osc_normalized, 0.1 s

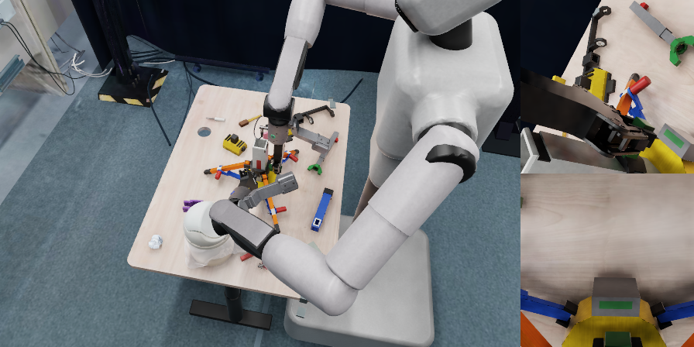R 309 -75 110, 0 0 -100, 4 100 0, 18. L 370 1 154, -1 -86 -51, -49 45 -75, 0. Camera 214 696 1121, 11 -59 -80, -98 -19 0

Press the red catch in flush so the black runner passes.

[0.005, 0.001, 0.000, 0.000, -0.001, 0.004, 0.88, 0.000, 0.000, 0.000, 0.000, 0.000, 0.000, 1.00]
